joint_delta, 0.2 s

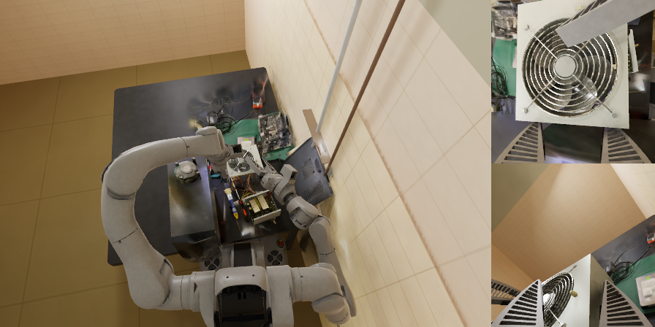R joints -102 -21 6 -141 78 -40 -22, 546 -82 421, 86 48 -19, 26 -71 -65, 79. L joints -48 22 126 -104 -89 57 -20, 530 56 404, 26 -5 -96, -95 -16 -25, 79. Camera -123 -19 1537, 51 -2 -86, -6 -100 -2

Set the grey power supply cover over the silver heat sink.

R514504486493510494485499 L491509501497513493486501
